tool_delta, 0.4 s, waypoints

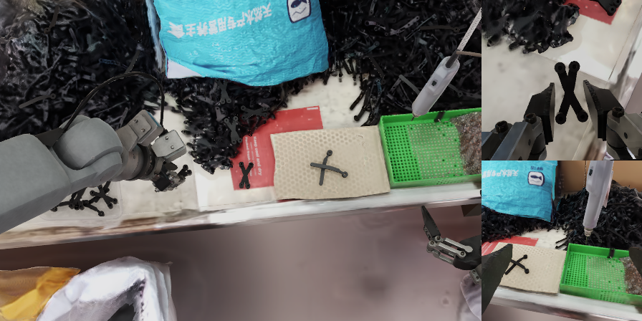R 339 911 319, -26 26 93, 96 -1 27, 100. L -121 1067 422, 32 92 22, 58 0 -82, 25. Camera 1143, 0 92 39, 100 0 0

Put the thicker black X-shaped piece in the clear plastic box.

L406439456492501522489
